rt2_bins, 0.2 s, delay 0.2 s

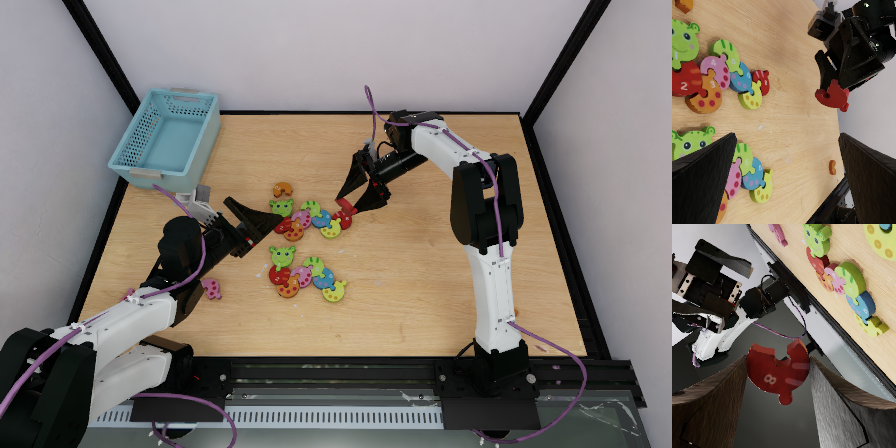R 348 -30 142, -29 85 -44, -28 -52 -81, 49. L 283 137 152, 81 -55 -23, -10 -51 86, 84. Camera -119 -3 849, 50 0 -86, 0 -100 0

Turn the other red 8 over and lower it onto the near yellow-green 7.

0 123 127 125 134 104 142 151 119 143 122 153 126 118 12
